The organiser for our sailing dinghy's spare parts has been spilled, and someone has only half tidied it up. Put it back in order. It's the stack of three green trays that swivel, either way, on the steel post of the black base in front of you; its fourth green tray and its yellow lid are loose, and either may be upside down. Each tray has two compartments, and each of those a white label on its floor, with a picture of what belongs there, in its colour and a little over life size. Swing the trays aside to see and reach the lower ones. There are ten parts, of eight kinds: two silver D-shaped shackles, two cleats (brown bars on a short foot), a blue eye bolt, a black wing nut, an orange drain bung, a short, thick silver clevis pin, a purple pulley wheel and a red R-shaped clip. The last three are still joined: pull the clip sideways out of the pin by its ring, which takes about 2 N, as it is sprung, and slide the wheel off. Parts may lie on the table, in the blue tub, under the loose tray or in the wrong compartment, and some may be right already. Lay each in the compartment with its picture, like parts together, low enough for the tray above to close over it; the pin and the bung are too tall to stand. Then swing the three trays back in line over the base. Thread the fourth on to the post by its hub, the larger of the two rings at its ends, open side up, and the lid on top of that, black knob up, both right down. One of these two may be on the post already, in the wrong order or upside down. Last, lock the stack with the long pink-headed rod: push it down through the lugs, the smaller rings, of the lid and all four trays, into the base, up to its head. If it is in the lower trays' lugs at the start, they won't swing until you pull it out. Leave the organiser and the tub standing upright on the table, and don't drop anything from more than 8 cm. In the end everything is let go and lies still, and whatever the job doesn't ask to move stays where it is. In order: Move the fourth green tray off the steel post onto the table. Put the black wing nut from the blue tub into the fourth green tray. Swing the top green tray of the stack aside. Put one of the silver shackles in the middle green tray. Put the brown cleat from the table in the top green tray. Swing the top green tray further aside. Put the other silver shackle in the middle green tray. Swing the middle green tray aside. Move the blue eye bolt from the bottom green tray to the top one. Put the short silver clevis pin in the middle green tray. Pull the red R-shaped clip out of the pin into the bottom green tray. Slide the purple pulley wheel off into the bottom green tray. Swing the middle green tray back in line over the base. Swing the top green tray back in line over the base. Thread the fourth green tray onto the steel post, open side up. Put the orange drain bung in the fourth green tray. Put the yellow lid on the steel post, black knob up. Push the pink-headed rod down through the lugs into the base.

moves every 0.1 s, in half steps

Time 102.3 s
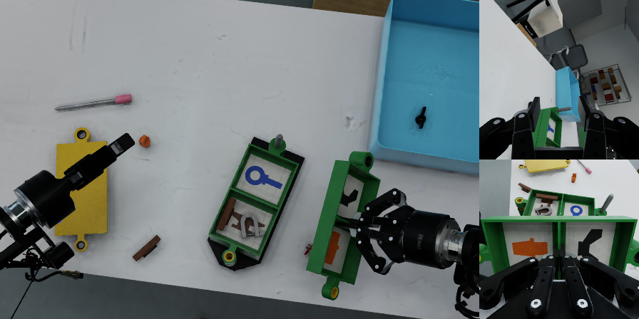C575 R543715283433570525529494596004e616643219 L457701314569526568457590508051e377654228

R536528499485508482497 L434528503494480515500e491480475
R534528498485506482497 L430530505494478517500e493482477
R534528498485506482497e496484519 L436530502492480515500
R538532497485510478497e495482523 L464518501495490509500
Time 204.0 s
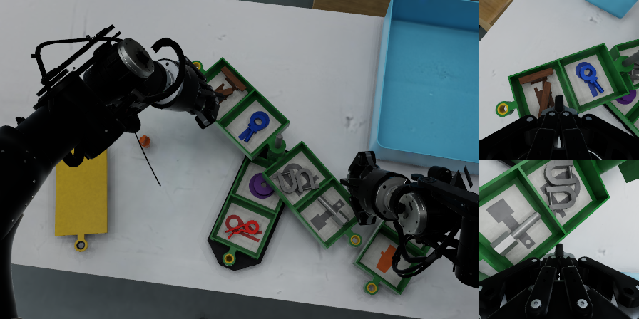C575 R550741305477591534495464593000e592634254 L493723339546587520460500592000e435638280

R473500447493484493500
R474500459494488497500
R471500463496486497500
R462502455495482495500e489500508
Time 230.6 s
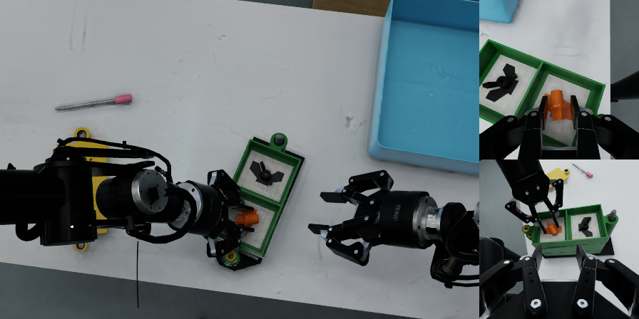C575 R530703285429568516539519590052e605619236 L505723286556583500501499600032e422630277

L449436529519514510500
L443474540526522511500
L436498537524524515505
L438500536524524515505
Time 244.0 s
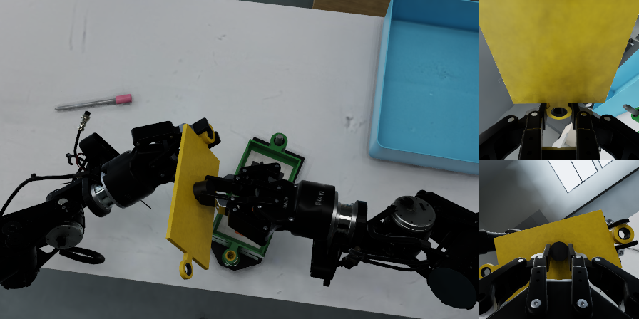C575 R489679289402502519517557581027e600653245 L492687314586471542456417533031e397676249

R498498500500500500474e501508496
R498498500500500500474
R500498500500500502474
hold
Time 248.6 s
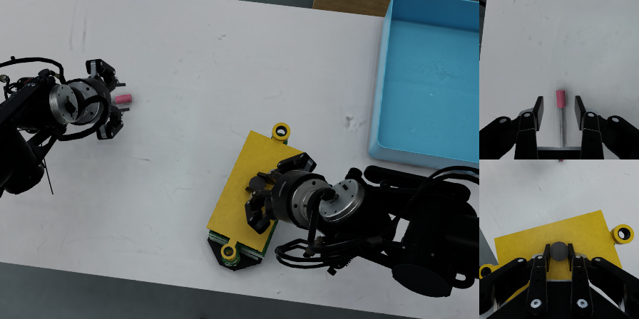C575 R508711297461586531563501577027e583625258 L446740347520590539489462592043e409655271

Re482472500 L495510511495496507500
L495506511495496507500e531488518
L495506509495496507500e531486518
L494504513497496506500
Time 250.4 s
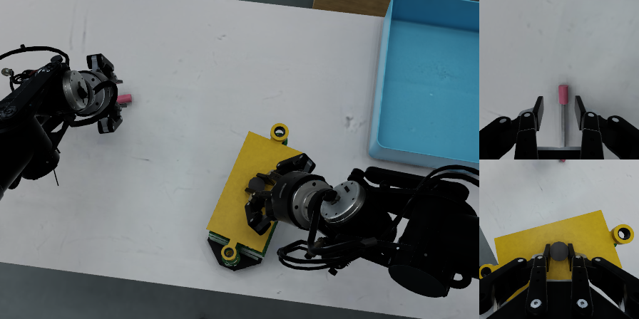C575 R508712297459586531562501579027e581621258 L444742349513593536487466593043e416655274

R504518497
R502518500
R500518500
R500518500
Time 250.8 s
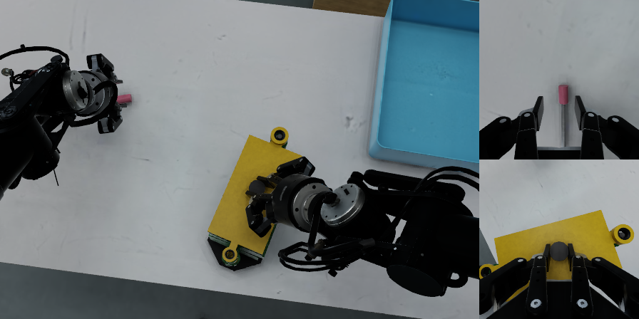C575 R508716297459586531562501579027e581623259 L444742349513593536487466593043e416655274

R500516500
R502514500
R502514500
R500516500
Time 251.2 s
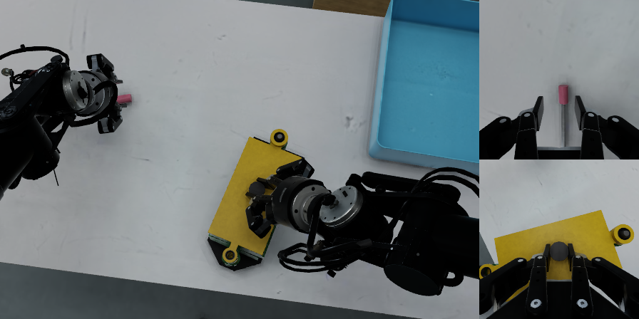C575 R508718297459586531562501579027e580624259 L444742349513593536487466593043e416655274

R500512500
R500506500
hold
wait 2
R500502500500500500514 L499522504502496514491
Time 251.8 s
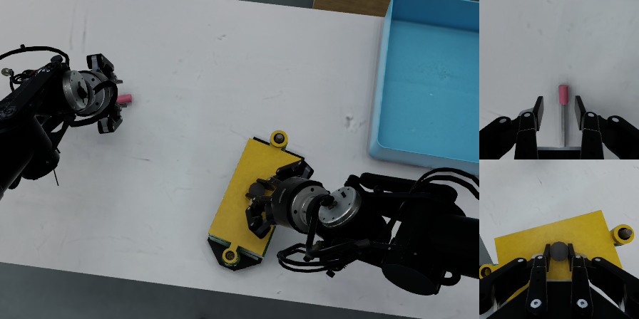C575 R508720297459586531562501579028e580625259 L444743349511593536487465593041e418655274

R500500500500500500514 L497544510503490526491
R510472497500500500512 L509540505502494518491
R519444491 L508530501501498508495
R521428491 L497524504501498506500
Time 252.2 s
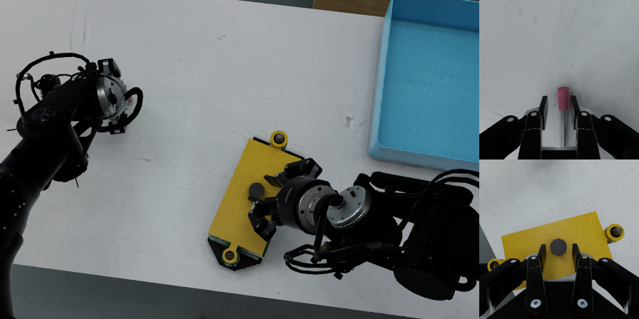C575 R510713296459586531562501579040e584621257 L444749351499593538487462592031e427660276

R541452489 L498522502501500504495
R561478486 L502520500
R574492480 L498518502
R547494488 L498512500
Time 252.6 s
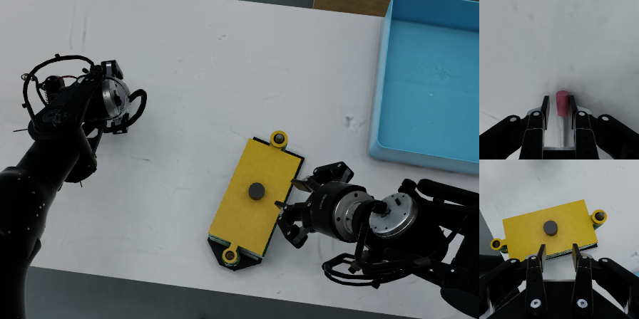C575 R521708293459586531561501579040e593617249 L444753352498592538487462592027e431662275

R547498488 L500508498500498500494
R560500482e535488459 L500508498500500500494e512498502
R574502480e542488450 L498510498e514498502
R549500489 L497508496
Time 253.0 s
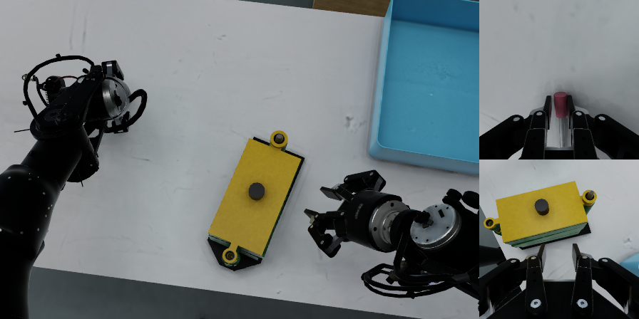C575 R532708290459586531561501579041e600615241 L444753353499592539487461591022e433662276

R547500488 L497508494498500502478
R558500482 L499508494498500502478
R568502481 L499506496498500500484
R547500488 L499506494498500500484
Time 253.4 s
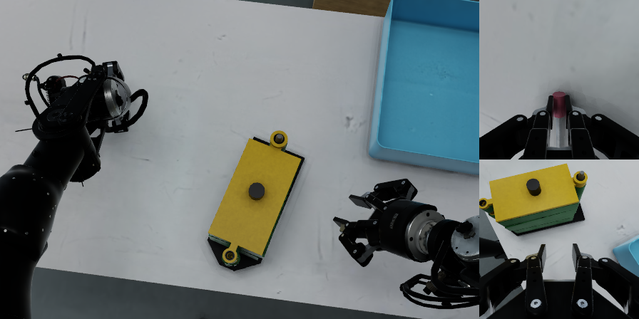C575 R543708286459586531561501579041e606615232 L444753353498592539487462591016e434662276

R537498491 L499506494498500500484
R537500489 L499506494
R535500491 L499506494
R529500494 L499506494
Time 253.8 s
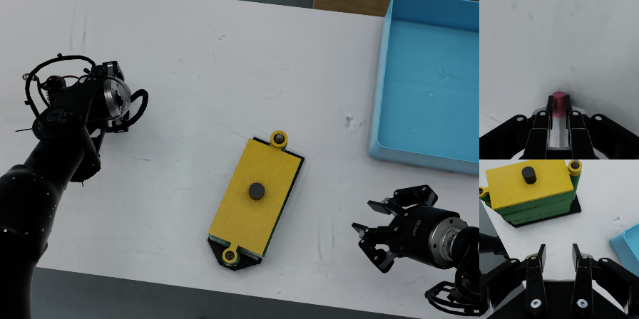C575 R550708284459586531561501579041e609616226 L444753353498592539487462591016e434662276

R524498495 L499506494
R520500495 L499506494
R516500498 L499506494
R516500498 L499506494
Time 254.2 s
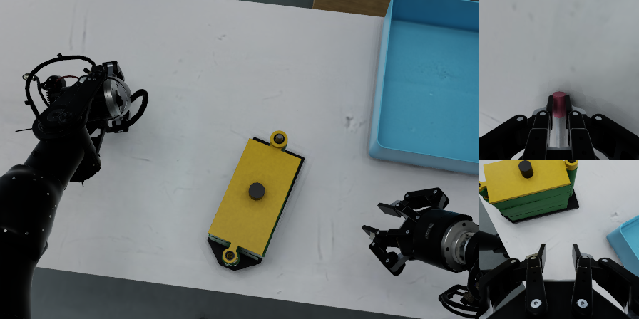C575 R554709283459586531561501579041e610616223 L444753353498592539487462591016e434662276

R516498496 L499506494
R516500496 L499506494
R510500499 L499506494
R504500499 L499506494
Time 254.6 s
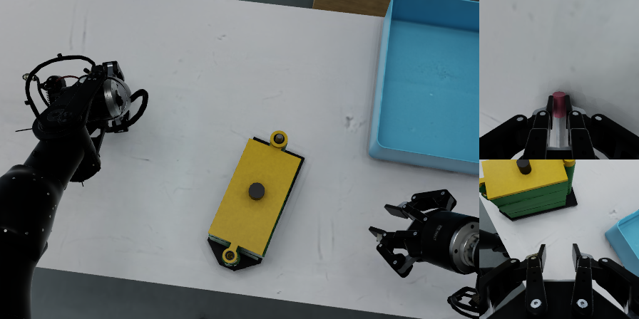C575 R556709283459586531562501579041e611617221 L444753353498592539487462591016e433661276

L499506494
L499506494
L499506494
L499506494
L499506494
L499506494
L499506494
L499506494
L499506494
L499506494
L499506494
L499506494
L498478486
L497448476
L500430472504502483490
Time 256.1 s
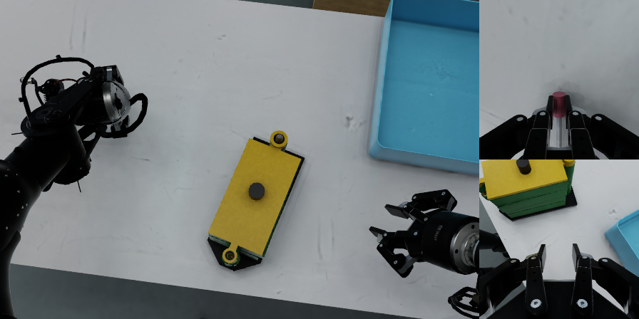C575 R556708283459586531562501579041e611617221 L446748348501593537487463592016e424656276

L502428467506502471490
L496442458506502467490
L501450460507504463490
L500460454505504461490e417472452
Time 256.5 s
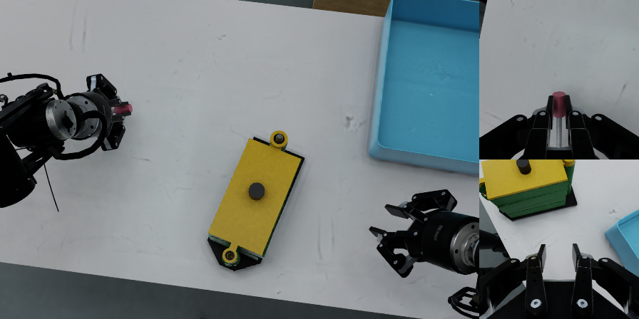C575 R556708283459586531562501579041e611617221 L448737339526588540481464591016e403648269

L498462454505502463490e429476451
L493476477504500481490
L491492495
L499496504
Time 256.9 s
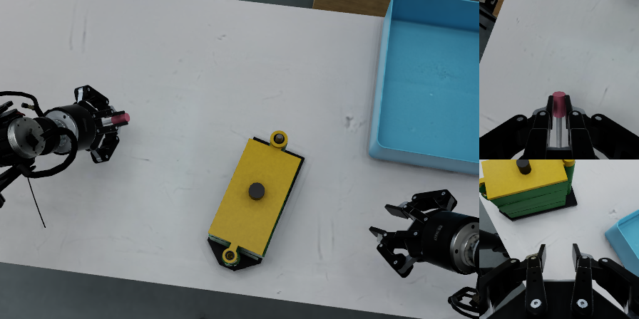C575 R556708283459586531562501579041e611617221 L448734334537583541477465591016e395646263

L499496504
L499496504
L499496504
L499498504
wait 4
L509458491500502484490
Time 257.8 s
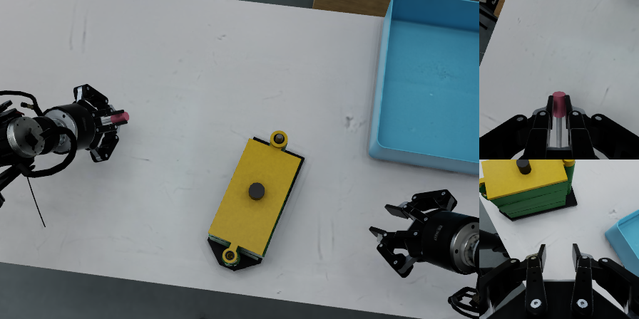C575 R556708283459586531562501579041e611617221 L449732334539582541476466591016e394645262

L518418482502506469490
L519402473503506465490
L525408460501504466490
L535418445500506470490
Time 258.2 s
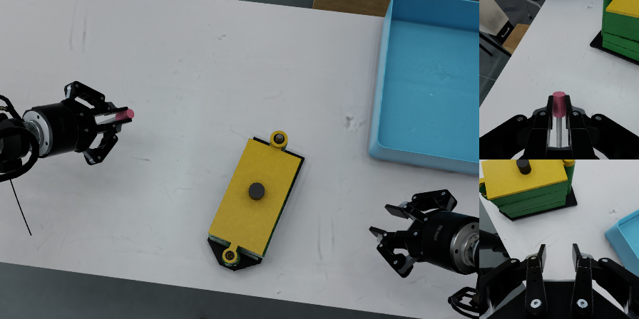C575 R556708283459586531562501579041e611617221 L455713327560569540472471592016e387639254

L542430434500506472490
L542448438499506476490
L537464445498504482490
L537468447500502484490
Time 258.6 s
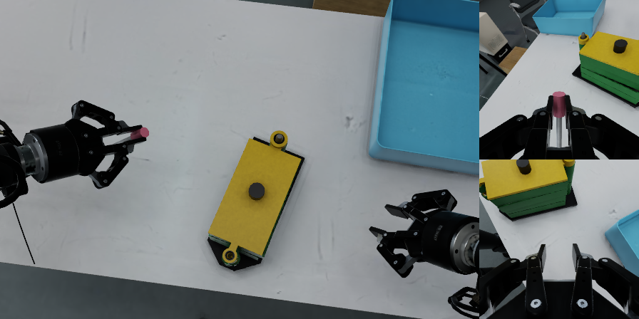C575 R556708283459586531562501579041e611617221 L464702315572558538471476593016e382636247

L522482467501502490490
L522486465499504490490
L532478455498504486490
L541474444498504484490
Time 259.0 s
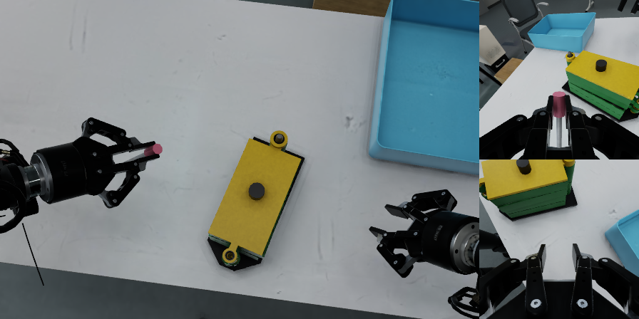C575 R556708283459586531562501579041e611617221 L471697307578551536471479593016e381635244

L522486465499502492490
L524488465499502492490
L534482455498502486490
L542480440498506484490
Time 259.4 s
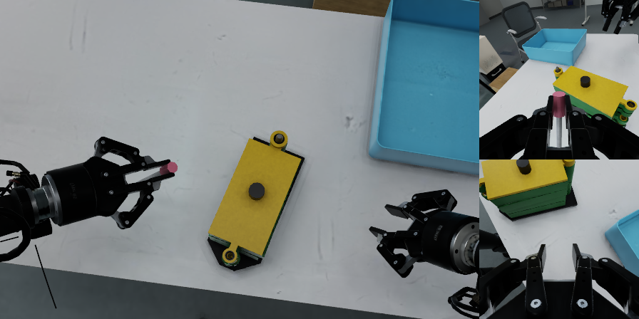C575 R556708283459586531562501579041e611617221 L477693299583544534471481594016e380635242

L523490463499504492490
L523490463499504490490
L534484453498504484490
L542484440496506482490
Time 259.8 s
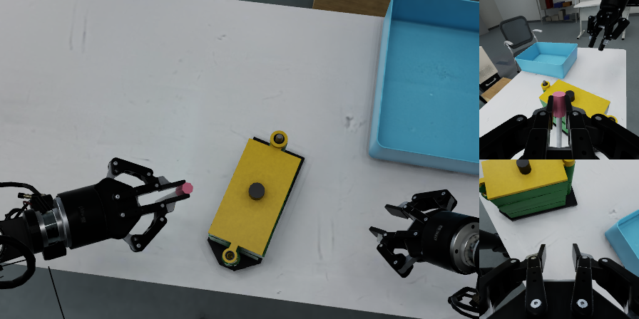C575 R556708283459586531562501579041e611617221 L484689290588537532472485595016e379636241

L527492462497504490490
L527492460498504488490
L534486453498506482490
L537488447495508480490
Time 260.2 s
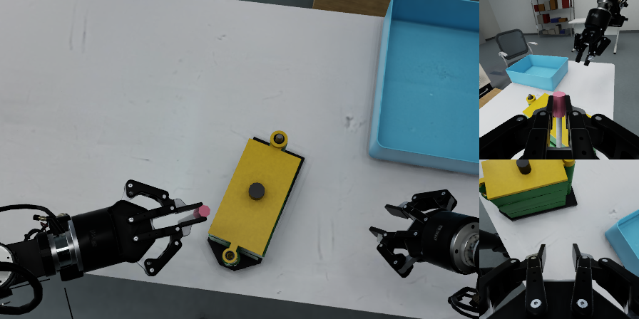C575 R556708283459586531562501579041e611617221 L490686282592527528474488596016e379638242

L526492466498504486490
L520494471496504486490
L518492471496506482490
L517496474496506484490
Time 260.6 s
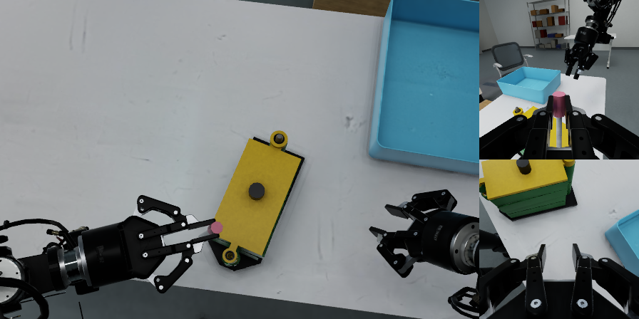C575 R556708283459586531562501579041e611617221 L494684276595517525476492597016e380642244

L513500480498506488490
L512498484499504490490
L510498485496504488490
L508496487496506484490
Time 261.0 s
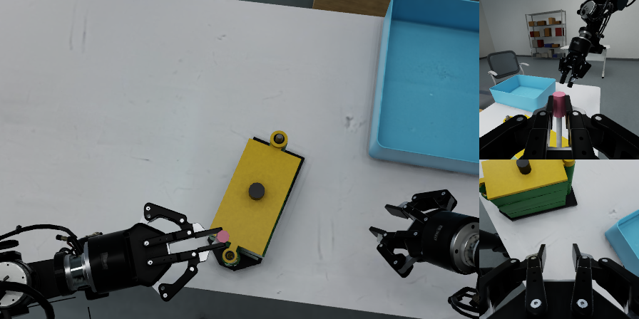C575 R556708283459586531562501579041e611617221 L497683273597508522479495598016e381646245

L508498487498508484490
L508498487498506484490
L507500489497504490490
L503502494
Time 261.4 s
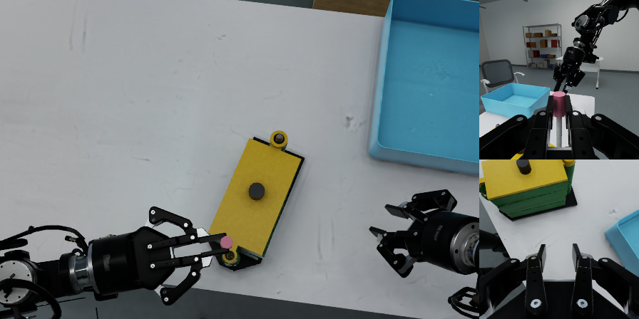C575 R556708283459586531562501579041e611617221 L498682272598500518482498598016e382649246

hold
hold
hold
L501510496497500496490
L501518496497500494490
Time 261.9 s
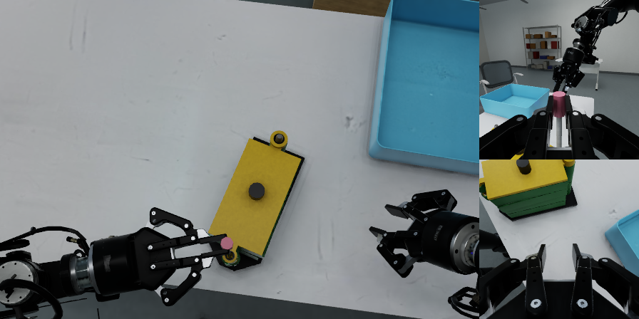C575 R556708283459586531562501579041e611617221 L498683271598498518482499598016e383651246

L502524498
L502522500
L502520498
L502520498
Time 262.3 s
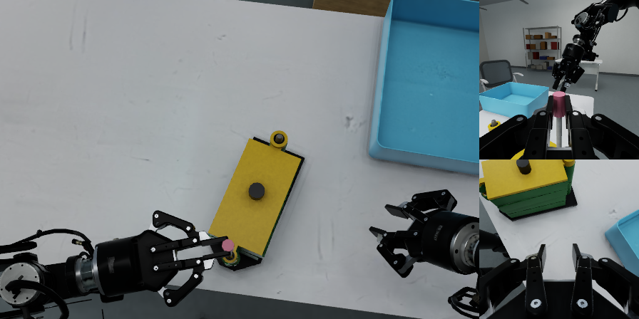C575 R556708283459586531562501579041e611617221 L498687271598498518482499598016e384654247

L502526500
L502530500
L504534497
L504534497
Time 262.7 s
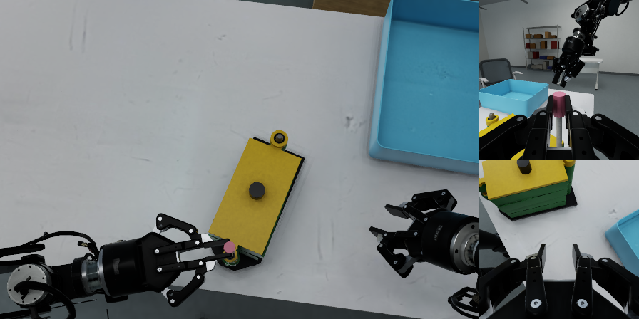C575 R556708283459586531562501579041e611617221 L499693271598498518482499598016e385658248

L500534498
L496534501
L494536503
L494538503
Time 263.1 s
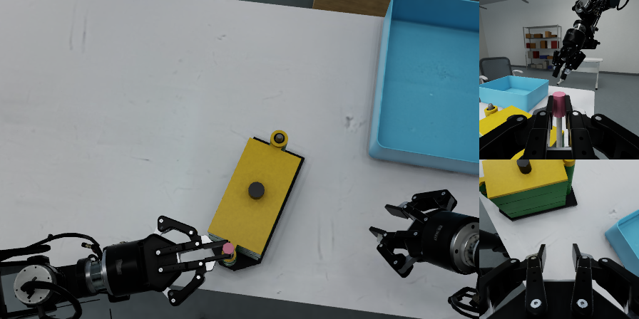C575 R556708283459586531562501579041e611617221 L498700271598497518482500598016e387662248

L496536501
L498536500e506530487
L500536498e508532483
L500536500
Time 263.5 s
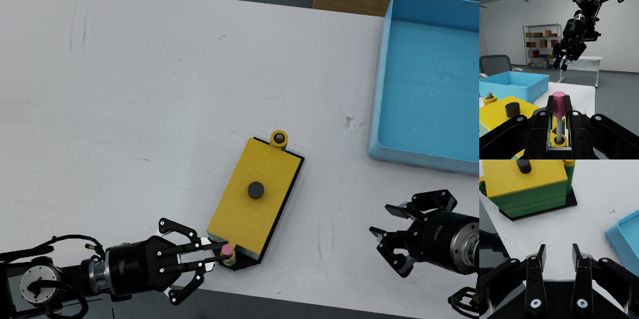C575 R556708283459586531562501579041e611617221 L497707271598498518482500598016e389667246

L500534498
L502530498
L502522498
L502516498e504520485
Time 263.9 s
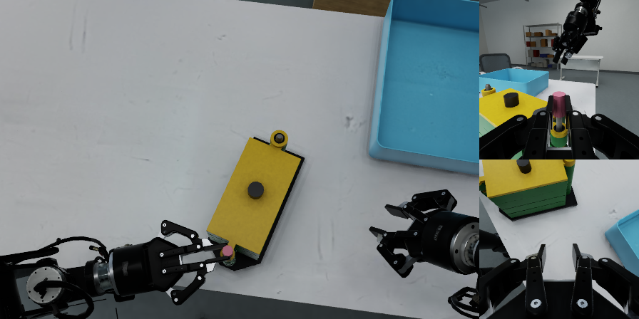C575 R556708283459586531562501579041e611617221 L498712271598498518482500598016e391671246

L502516498e504520481
L500518498
L500514498
L500512500
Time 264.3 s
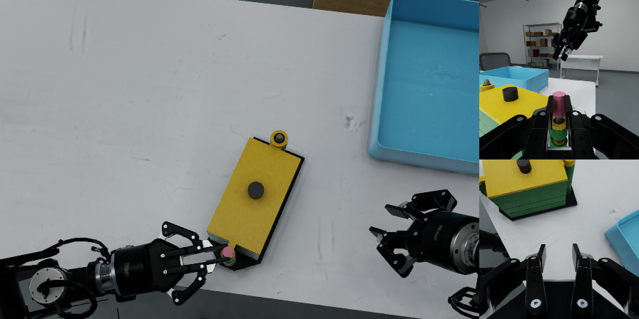C575 R556708283459586531562501579041e611617221 L498715271598498518482500598016e391674243

L502512498
L502512498e504518483
L500508498e502514484
L500504500
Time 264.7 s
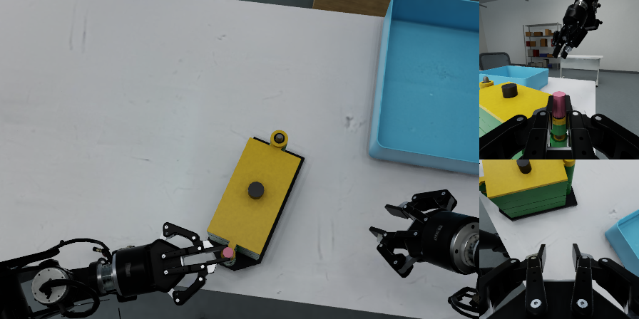C575 R556708283459586531562501579041e611617221 L498717271598498518482500598016e392676242

hold
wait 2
L500500498500502500514
L500500498500502500514
L500500500500500500512
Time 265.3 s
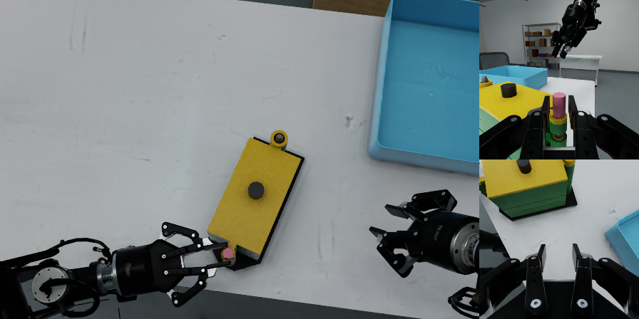C575 R556708283459586531562501579041e611617221 L498717271598498518482500598027e392676242

hold
hold
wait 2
L473488495
L448478491
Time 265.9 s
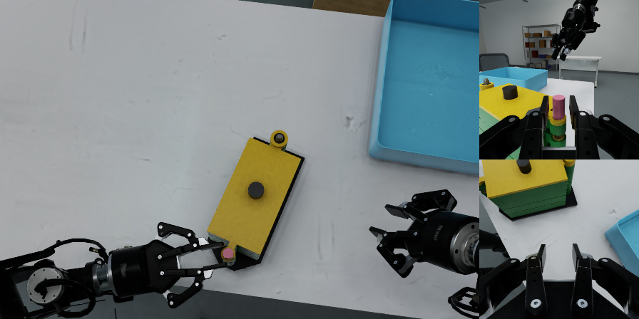C575 R556708283459586531562501579041e611617221 L495715271598497517483500598029e390674241

L438480490
L461490493
L469492494e480486474
L469488494e482488472
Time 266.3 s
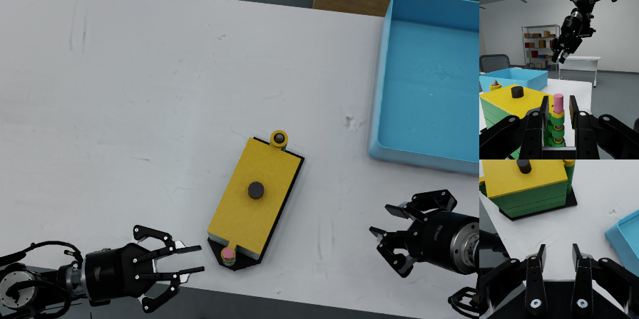C575 R556708283459586531562501579041e611617221 L487711269599497517483500599029e385668237

L467492496
L475492495
L479492497
L484494498
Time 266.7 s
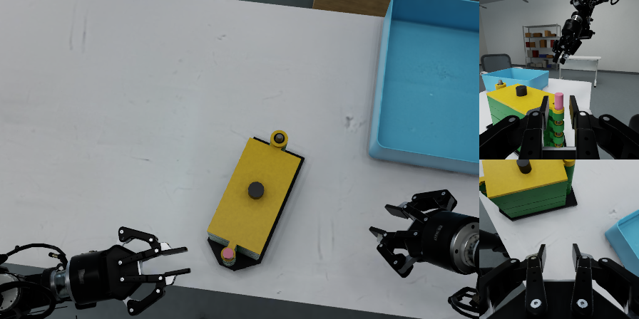C575 R556708283459586531562501579041e611617221 L482710268598497517483500598029e383665235

L486496498
L486494498
L485494496e492494485
L487496496e494496485
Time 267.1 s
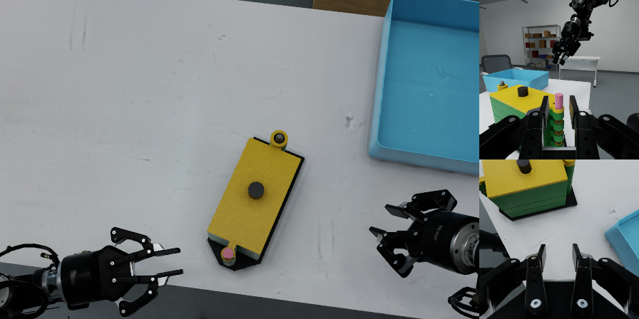C575 R556708283459586531562501579041e611617221 L479708268598497517483500599029e382664234

L492500499
hold
hold
hold
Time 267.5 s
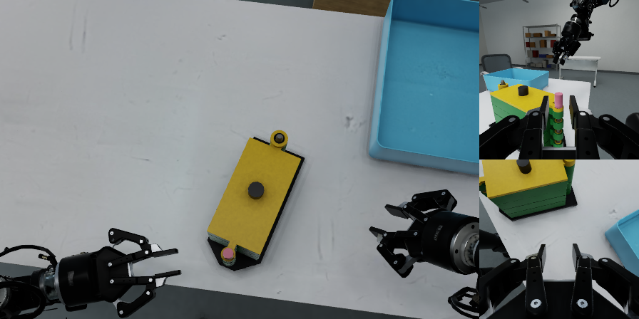C575 R556708283459586531562501579041e611617221 L479708267598497517483500598029e381663233

hold
hold
hold
hold
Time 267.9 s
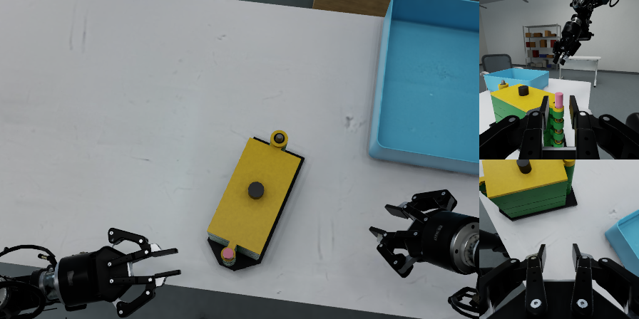C575 R556708283459586531562501579041e611617221 L479708268598498517483500598029e381663233

hold
hold
hold
hold
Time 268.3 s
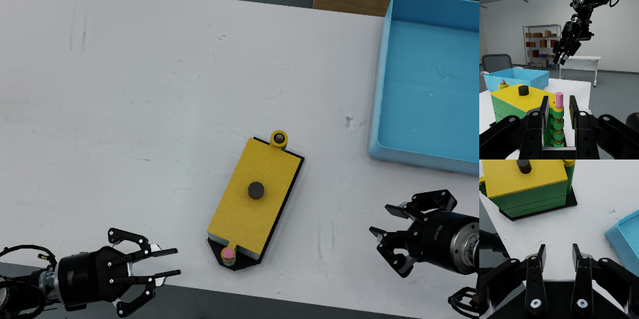C575 R556708283459586531562501579041e611617221 L479708268598498518482500598029e381663233

hold
hold
hold
hold
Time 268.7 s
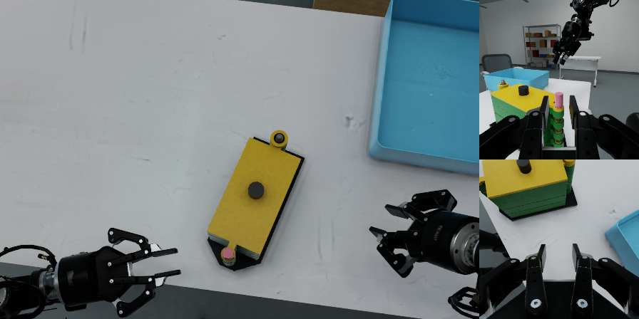C575 R556708283459586531562501579041e611617221 L479708268598498518482500598029e381663233

done
